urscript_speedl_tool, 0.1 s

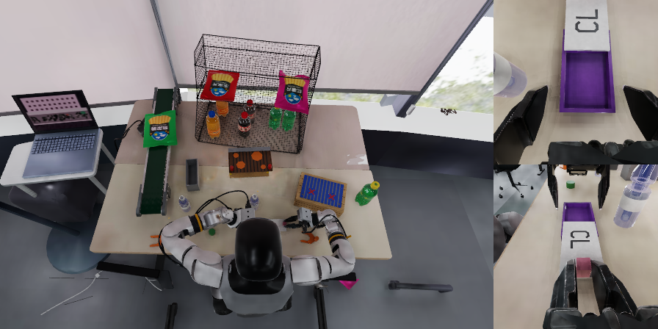R 178 1086 371, -91 42 -3, -4 -1 100, 14. L 37 1095 367, 68 73 3, 5 0 -100, 77. Camera 1126, 2 86 51, 100 -2 0

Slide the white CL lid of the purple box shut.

speedl(in_tool([0.000, 0.000, 0.000, 0.00, 0.00, 0.00]), a=5) # right
rq_move(255) # right
speedl(in_tool([-0.007, 0.003, 0.026, 0.00, 0.00, 0.00]), a=5) # left
rq_move(11) # left
